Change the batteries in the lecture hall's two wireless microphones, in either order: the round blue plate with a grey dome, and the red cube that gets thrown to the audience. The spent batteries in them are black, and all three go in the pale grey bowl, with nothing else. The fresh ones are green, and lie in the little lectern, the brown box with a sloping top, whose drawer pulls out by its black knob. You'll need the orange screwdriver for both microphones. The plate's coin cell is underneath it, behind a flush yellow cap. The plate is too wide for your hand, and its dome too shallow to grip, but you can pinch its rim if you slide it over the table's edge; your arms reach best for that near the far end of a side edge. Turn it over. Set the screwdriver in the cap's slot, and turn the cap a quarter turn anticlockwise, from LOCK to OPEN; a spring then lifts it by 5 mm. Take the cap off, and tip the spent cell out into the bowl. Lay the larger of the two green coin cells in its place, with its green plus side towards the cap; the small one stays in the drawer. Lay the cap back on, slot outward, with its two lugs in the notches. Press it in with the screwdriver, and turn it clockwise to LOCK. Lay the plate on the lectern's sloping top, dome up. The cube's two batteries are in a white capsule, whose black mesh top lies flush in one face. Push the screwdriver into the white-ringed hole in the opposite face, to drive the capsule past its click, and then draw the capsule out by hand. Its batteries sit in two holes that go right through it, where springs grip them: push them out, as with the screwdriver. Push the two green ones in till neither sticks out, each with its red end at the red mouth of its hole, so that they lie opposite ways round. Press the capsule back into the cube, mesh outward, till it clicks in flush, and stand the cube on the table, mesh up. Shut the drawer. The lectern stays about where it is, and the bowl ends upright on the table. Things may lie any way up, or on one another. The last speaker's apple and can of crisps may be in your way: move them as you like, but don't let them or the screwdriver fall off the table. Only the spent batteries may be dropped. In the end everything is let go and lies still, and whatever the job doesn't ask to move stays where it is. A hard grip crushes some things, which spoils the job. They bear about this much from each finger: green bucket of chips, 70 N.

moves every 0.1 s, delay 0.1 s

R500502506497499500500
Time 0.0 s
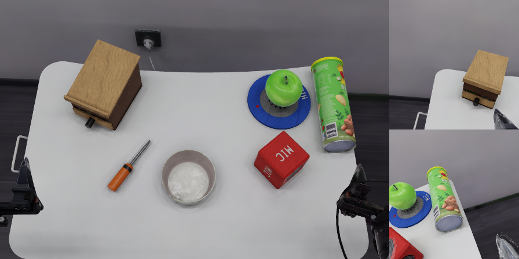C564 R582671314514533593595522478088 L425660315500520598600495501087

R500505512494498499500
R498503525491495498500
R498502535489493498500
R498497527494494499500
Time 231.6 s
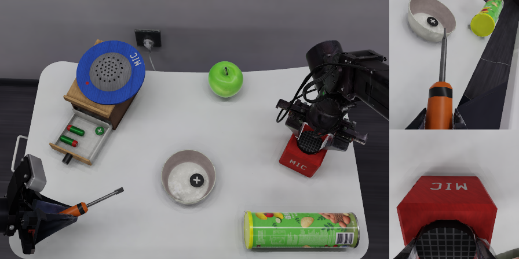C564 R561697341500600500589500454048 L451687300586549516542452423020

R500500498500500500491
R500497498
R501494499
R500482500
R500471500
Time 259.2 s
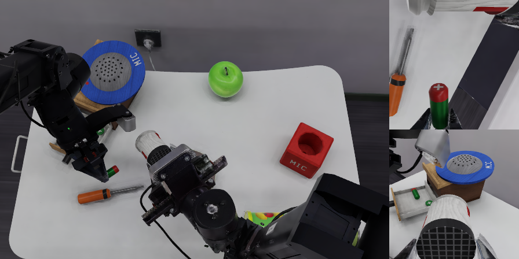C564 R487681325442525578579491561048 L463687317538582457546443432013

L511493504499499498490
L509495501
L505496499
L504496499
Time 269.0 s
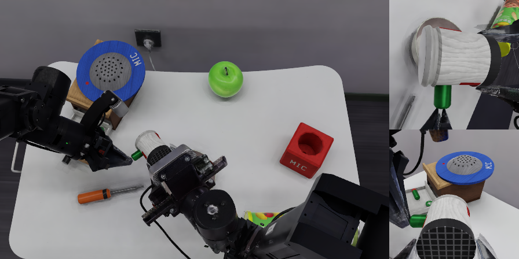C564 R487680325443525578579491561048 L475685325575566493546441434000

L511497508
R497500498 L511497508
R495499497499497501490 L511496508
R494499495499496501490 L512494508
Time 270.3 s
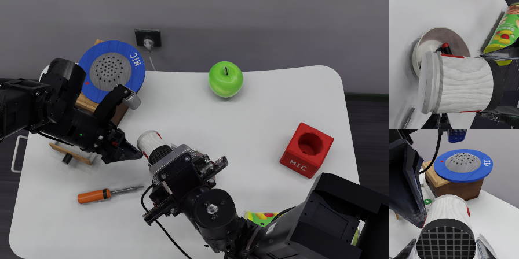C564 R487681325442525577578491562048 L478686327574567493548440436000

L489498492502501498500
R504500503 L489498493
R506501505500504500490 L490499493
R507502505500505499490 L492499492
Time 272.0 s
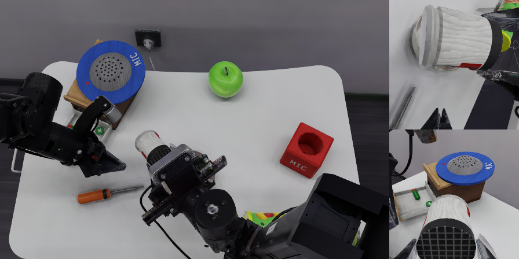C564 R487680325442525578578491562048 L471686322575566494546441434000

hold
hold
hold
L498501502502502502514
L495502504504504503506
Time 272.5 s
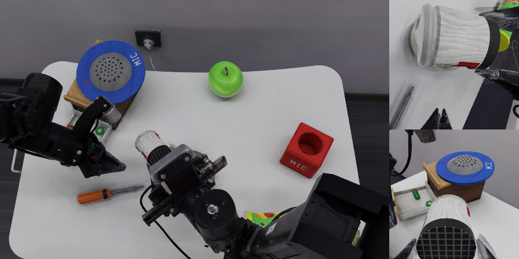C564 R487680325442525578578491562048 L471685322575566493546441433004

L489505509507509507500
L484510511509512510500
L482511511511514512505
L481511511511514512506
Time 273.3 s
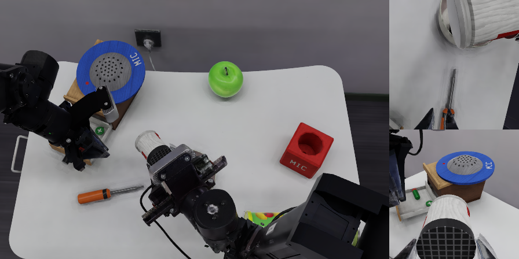C564 R487680325442525578578491562048 L461689330558581492532469411008

L481510512512514512506
L481510513512515512506
L480510514511515513506
L480509514511514513500
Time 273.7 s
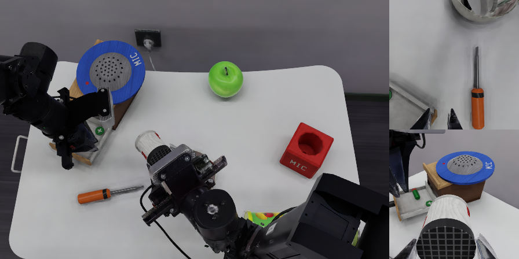C564 R487680325442525578578491562048 L455691335545589496517486402014

L480509513511514512500
L480509515512514512500
L480509516512514512500
L481509516512515512500
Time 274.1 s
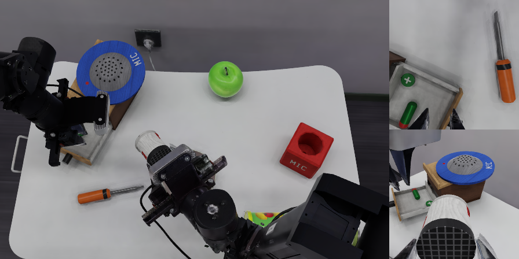C564 R487680325442525578578491562048 L449694339533595502500502400017

L481509516512515513500
L480509515512514513500
L480509515512514512500
L480508516512514512500
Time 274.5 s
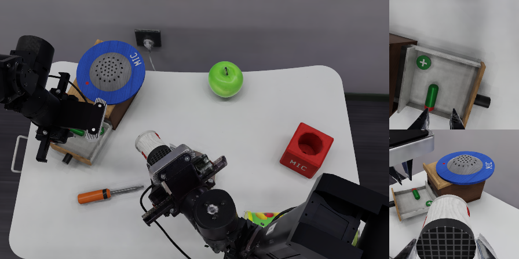C564 R487680325442525578578491562048 L441697345520597512478516404017

L487504512509509509500
L490506510507506507500
L491508509506505506500
L491508509506505506500
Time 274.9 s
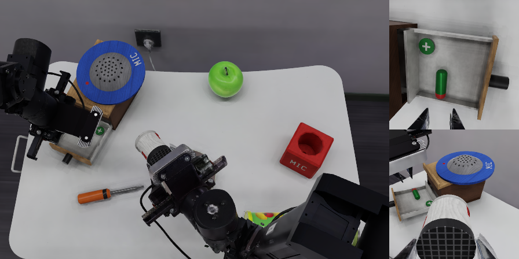C564 R487680325442525578578491562048 L438699348514597519467523408017

L492508508504504505500
L494509505502502504500
L495509504501500503500
L496510504501500503500
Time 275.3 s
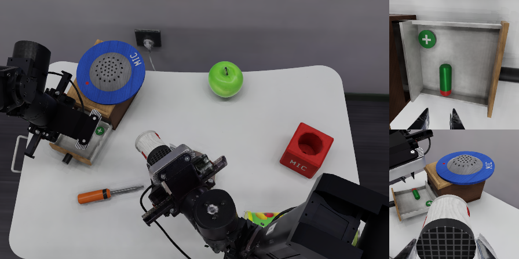C564 R487680325442525578578491562048 L437701350512597522462525411017

L496510503501500503500
L497509502
L497506502
L496504502
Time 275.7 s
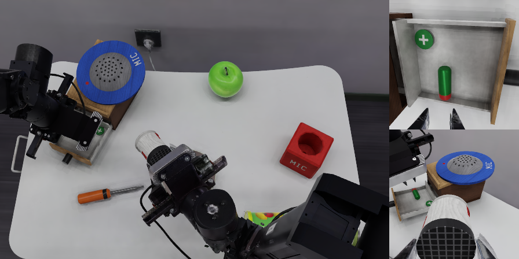C564 R487680325442525578578491562048 L437703351512597523461526412017

L496503501
L497502501
L497502501
L497502501
L498502501
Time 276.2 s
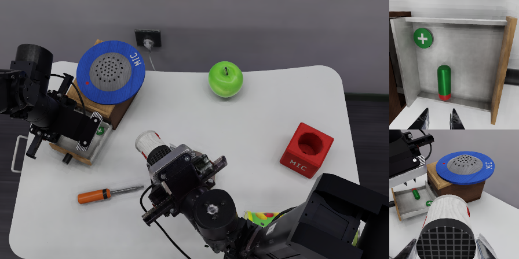C564 R487680325442525578578491562048 L436704351511597523461525412017

hold
hold
hold
hold
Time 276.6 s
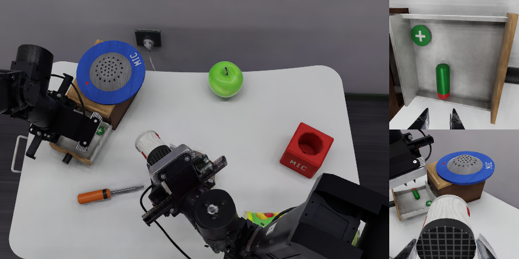C564 R487680325442525578578491562048 L436704351510597523461525412017

L500503501
L500505502
L501509502500499500505
L502511503500499500505
L501510503
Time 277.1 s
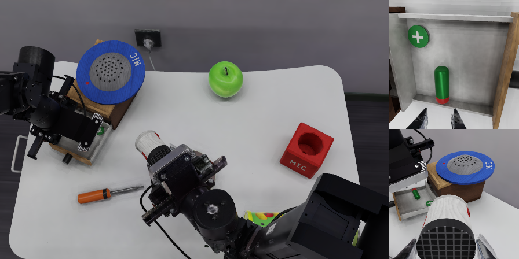C564 R487680325442525578578491562048 L436707352510597523461525411020

L502508502
L502507503
L502507503
L502506502
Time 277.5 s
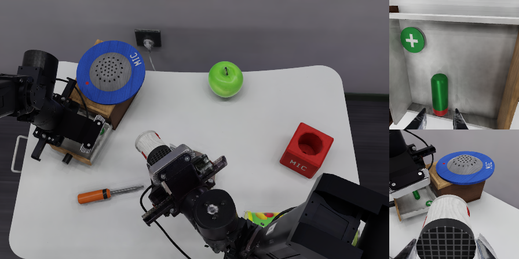C564 R487680325442525578578491562048 L436710353509597523461525411021

L502504502
L502504502
L501503501
hold
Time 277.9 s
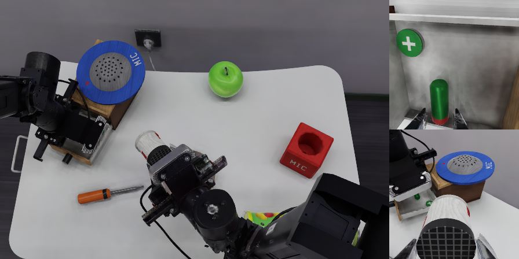C564 R487680325442525578578491562048 L436712353509597523461525411021

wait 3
L501501500
L501502500
L501502500
hold
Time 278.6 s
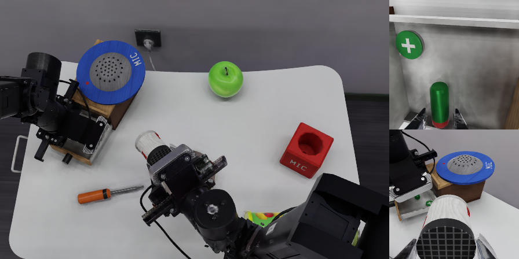C564 R487680325442525578578491562048 L436713353509597523461525411021

L500500500500500500485
L500500500500500500485
L500500500500500500493
L500500500500500500493
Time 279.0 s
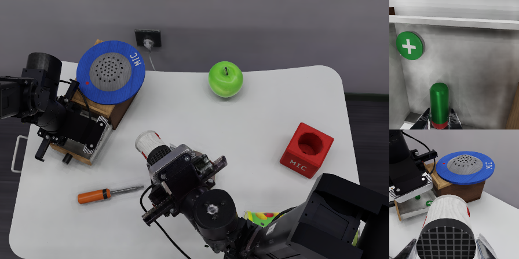C564 R487680325442525578578491562048 L437713353509597523461525411014

L500500500500500500493
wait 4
L500496499
L499493498
L498480494
L498468491499499500490
L502469485495495499490
L506477480491491498490
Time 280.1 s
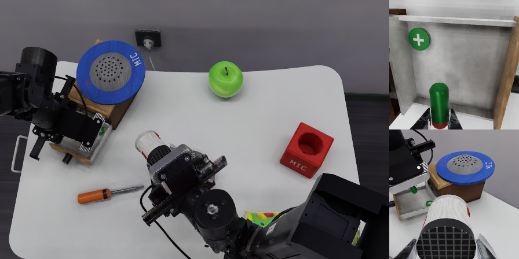C564 R487680325442525578578491562048 L436705351509597522463524410014

L511485477487487497490
L514488477486485497490
L515489476485484496490
L516489475484484496490
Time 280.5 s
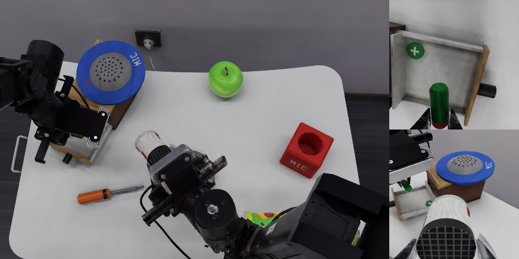C564 R487680325442525578578491562048 L441700344509599509478511403014

L515490475484484496490
L516491474484484496490
L515491473484484496490
L516491474484484496490
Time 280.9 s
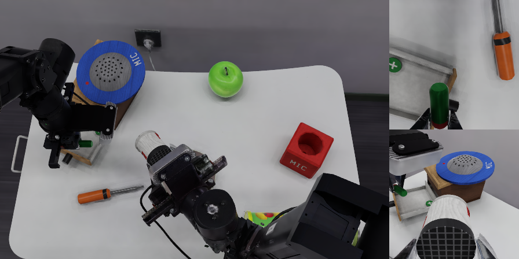C564 R487680325442525578578491562048 L446696336513599494498494400014

L516491474484484496490
L517490474484485496490
L516489475484485496490
L517489475484484496490
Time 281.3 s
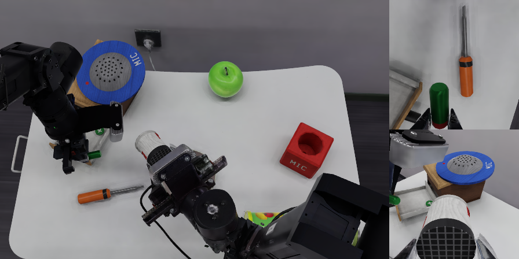C564 R487680325442525578578491562048 L453692327521595478518474405014

L516489475484484496490
L517489475483484496490
L517489474483484496490
L516489475484485496490
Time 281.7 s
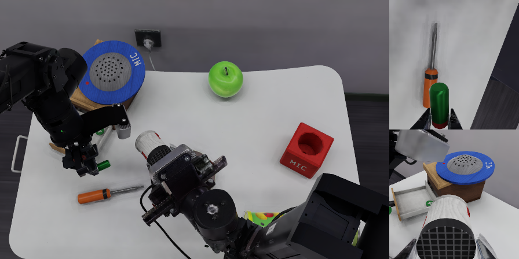C564 R487680325442525578578491562048 L458689320529590467533458415014

L511491482489490497490
L511490489492492498490
L513491491493493498490
L514491491493493497490
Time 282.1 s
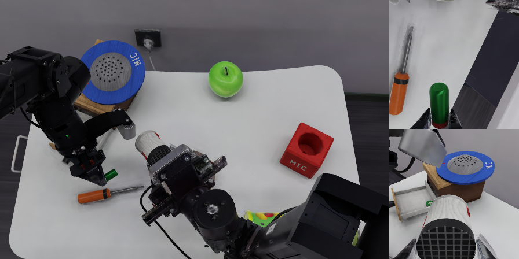C564 R487680325442525578578491562048 L462687315536584460542447426014

L511492493494494497490
L509493497495496498490
L508494499497498499490
L509495500497499499490
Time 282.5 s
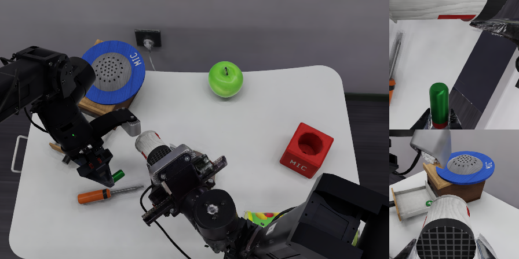C564 R487680325442525578578491562048 L466686314540582459546443432014

L509496500497499498490
L507496500497499498490
L504496498
L502497497
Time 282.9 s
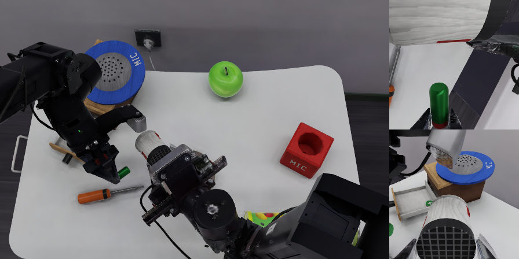C564 R487680325442525578578491562048 L468685316540582458546443432014

L502497497
L502497497
L502497497
L502498498
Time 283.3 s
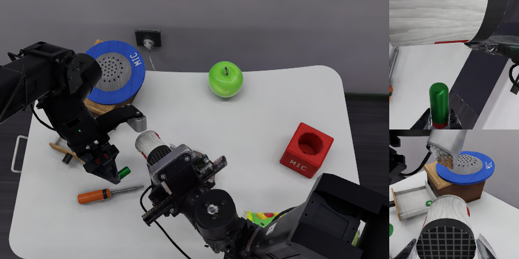C564 R487680325442525578578491562048 L468685315541581458546442433014

L501499499
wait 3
L501500500
L503499501
L505499503
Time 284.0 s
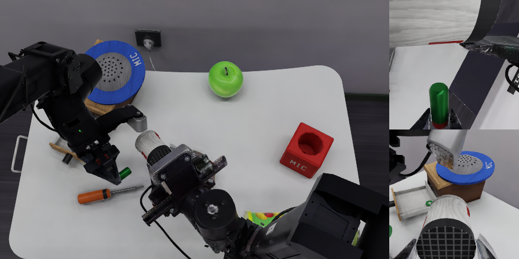C564 R487680325442525578578491562048 L469684315541580457546441434014

L506499504
L505499503
L505499503
L506499504
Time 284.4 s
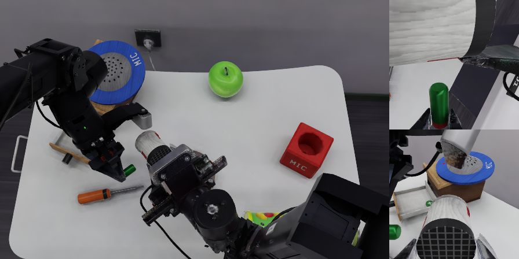C564 R487680325442525578578491562048 L471684316541580457545441433014

L505499504
L505499504
L505499504
L505499503
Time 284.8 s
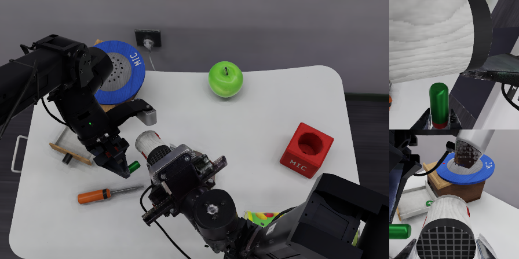C564 R487680325442525578578491562048 L473684318541580457546441433014

L506499503
L506499504
L505499504
L505499504
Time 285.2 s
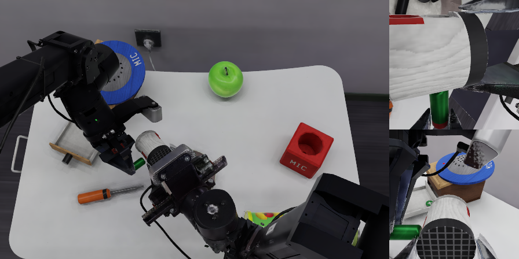C564 R487680325442525578578491562048 L475684319541580457545441433014

L506499504
L506499504
L505499504
L506499505
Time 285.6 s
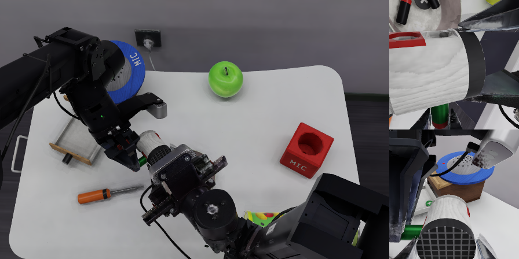C564 R487680325442525578578491561048 L477683321541580457546441434014

L505499504
L505499504
L506499505
L505499505
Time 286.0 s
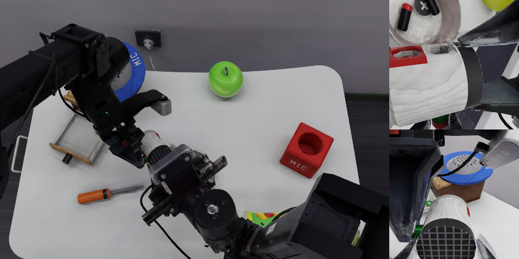C564 R487680325442525578579491561048 L479683322541580457546441434014

L504499504
L504499503
L503499503
R498500499 L502500502
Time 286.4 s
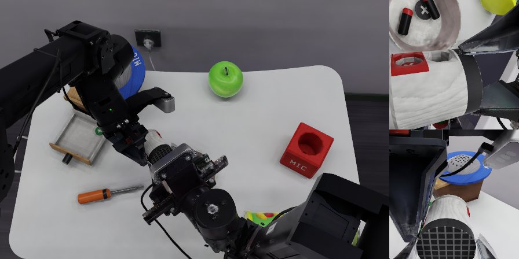C564 R487680325443525578579491560048 L480683323541580456546440434014

R498500499 L502500502
R498500498 L502499502
R498500499 L502499502
R498500499 L502500502
R498500499 L502500502
R498500499 L502500502
R498500499 L502499501
R498500498 L502499501
R498500498 L501500501
R498500499 L501499501
R498500499 L501499501
R498500498 L501500501
R499500498 L500500500
R499500499 L500500500500500500490
R499500499
R499500499
L500500500500500500514
R499500499 L500500500500500500508
R499499499
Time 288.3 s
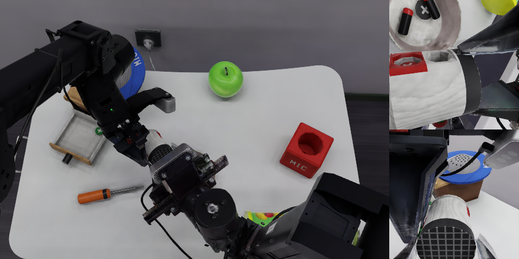C564 R488681325443525578579491561048 L480683323540580456547441434019

R499498499
R499499499
hold
R499499499 L497500499
R499499499 L495501497
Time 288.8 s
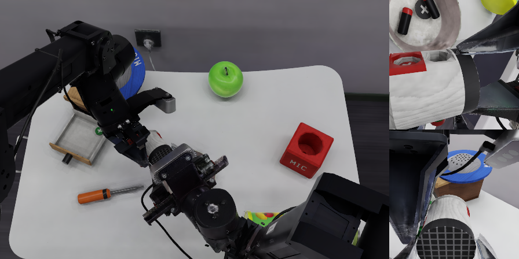C564 R488681325443525578579491561048 L480683323540580456547441434021

L491501495
R500498501 L489502494502499499500
R502498503 L489502494
R504498505501503500490 L491502496
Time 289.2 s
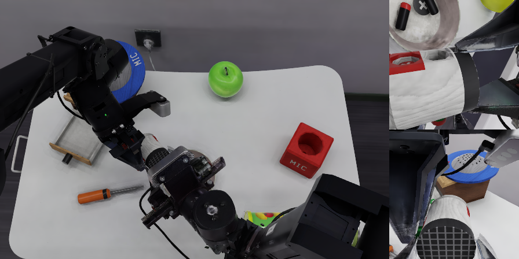C564 R486681323439525575576492564048 L478683321543580458546441434021

R506499506501504500490 L492502495502497497500
R506500506501504499490 L491502493504494494500
R506500505500504499490 L491502494505491492500
R506502505500504499490 L493502496506490491500
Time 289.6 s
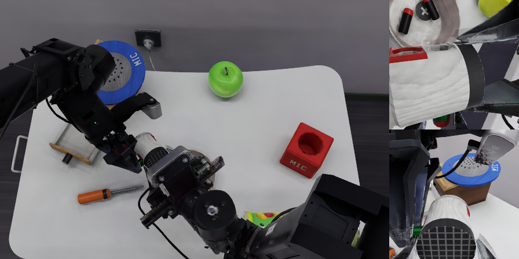C564 R486680324440524576577492564048 L477684321552578465545441433021

R505503503 L495503497506489490500
R503502502 L496502497506489490500
L496503497506489490500
L496503498506489490500
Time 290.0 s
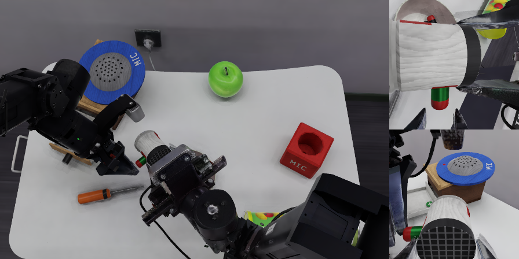C564 R487680325442524578578491562048 L476684320567572482544441433021

L496503498504492493500
L496503499503494496500
L496503497500497499500
L496503497
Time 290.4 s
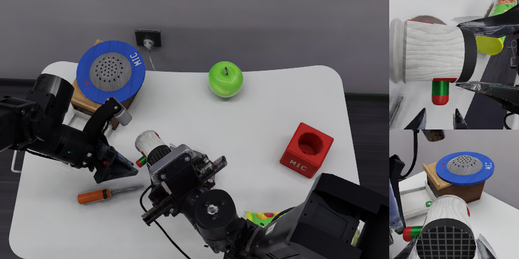C564 R487680325442524578579491561048 L476684320576565494544442431021

L496504496497499502478
L496504495497499502478
L496504495497499503492
L496504496497499502500
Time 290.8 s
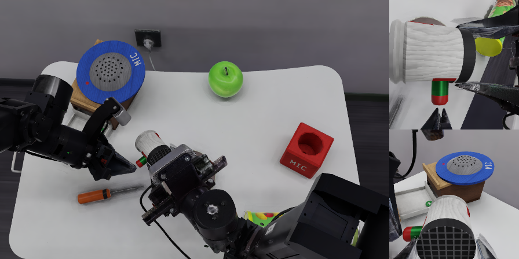C564 R487680325442524578579491561048 L476684320576564494544441432000

L497504498
L498503499
L499502499
L499502499
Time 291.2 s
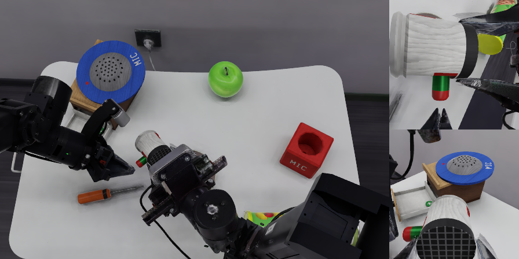C564 R487680325442524578579491561048 L475684320576565493545441433000

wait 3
L501500501
L503500502
L506499504500499501500
L509498507
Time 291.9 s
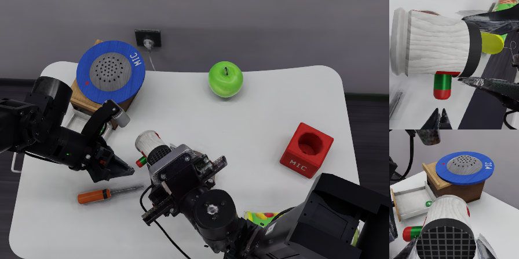C564 R487680325442524578579491561048 L476685320575566493546440434000

L511497509
L512497510
L512497510
R497500498 L511497510
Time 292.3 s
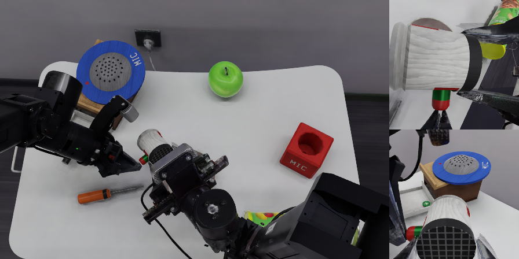C564 R488681326445525579580491559048 L479685322574567493548440435000

R495499496499497500490 L511496509
R493499495499496501490 L512495509503501498500
R492498494500495501490 L511493510504501497500
R492496494500495502490 L511491510504501496500
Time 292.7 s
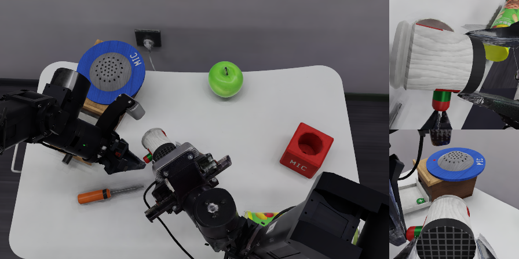C564 R489681326446526580581489558048 L480686323572569492549440437000

R491496494500495502490 L510491509504501496500
R490496493500495502490 L510491509505501495500
R490496493500494503490 L509491508505501495500
R490496493500494503490 L509491509505501495500
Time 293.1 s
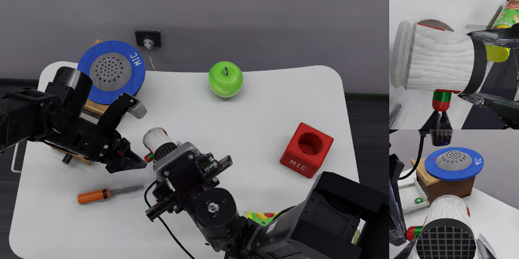C564 R490682327447526581581489557048 L481686323572569491550440437000

R490496493500494502490 L505492505505501495500
R489496493500494502490 L501492502505501495500
R490496494500495502490 L496493499505501495500
R494497497500497502490 L495492498506502495500
